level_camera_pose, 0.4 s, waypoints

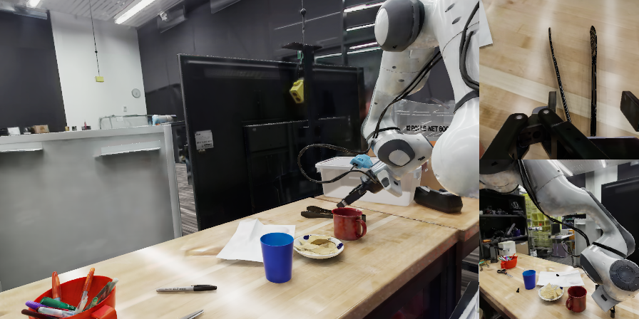R 354 315 1004, -63 65 43, 57 0 82, 68. Camera 373, -1 13 99, 100 7 0
R589579501437565543557500582068

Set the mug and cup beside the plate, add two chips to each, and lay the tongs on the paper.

R589588499424543549554500584068
